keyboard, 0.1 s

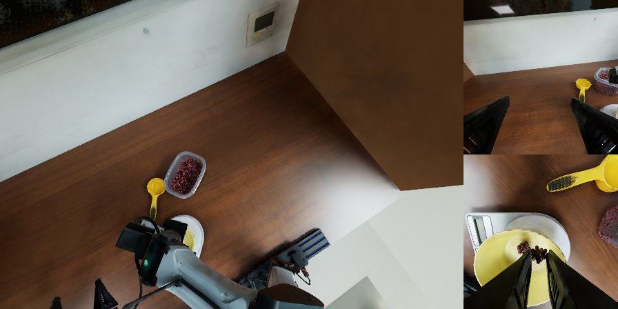R -186 641 -71, -19 98 5, 27 0 96, 19. L -384 543 -197, -41 11 91, 91 9 40, 96. Camera 718, 0 95 30, 100 0 0

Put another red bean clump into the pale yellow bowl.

R> x1
